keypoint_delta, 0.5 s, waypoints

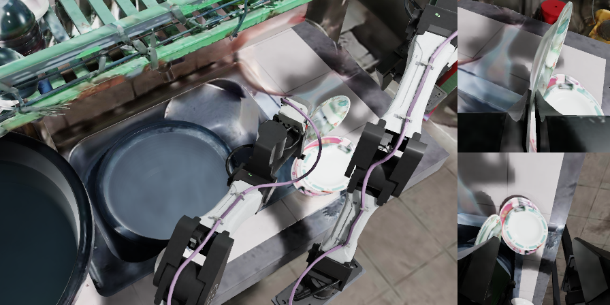R 370 768 624, 24 93 27, 63 6 -78, 86. L 181 884 627, 60 12 79, 80 -10 -59, 4. Camera 1017, 0 85 53, 100 0 0

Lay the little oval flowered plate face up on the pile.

R511512510507503500510495491 L520443464504539485526569455
